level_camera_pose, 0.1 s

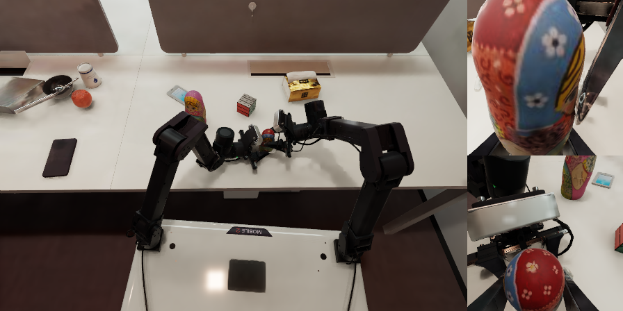R 133 783 538, -87 47 11, 12 -1 99, 48. L 132 841 538, 94 23 27, 28 -1 -96, 49. Camera 866, 1 86 51, 100 -1 0
R533696385413547511512499599048 L533710385594523527528499404049

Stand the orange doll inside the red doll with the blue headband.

R534699384417555512515501599031 L534710384594523526527499404039
